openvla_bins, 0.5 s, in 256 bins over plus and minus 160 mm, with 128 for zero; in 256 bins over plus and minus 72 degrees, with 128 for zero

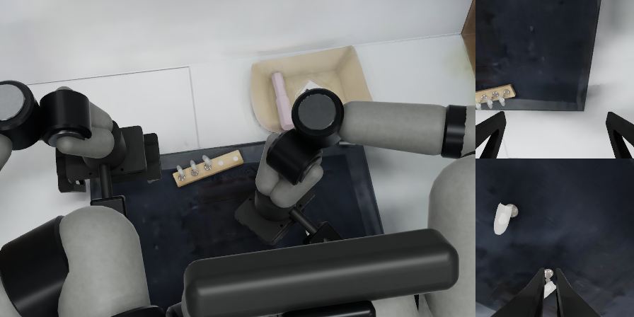R 51 102 1079, -1 45 89, -67 66 -34, 10. L -172 30 1020, 1 43 90, -99 14 -6, 89. Camera 1060, 0 -44 -90

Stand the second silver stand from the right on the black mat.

119 119 133 128 129 128 54 128 128 128 128 128 128 253
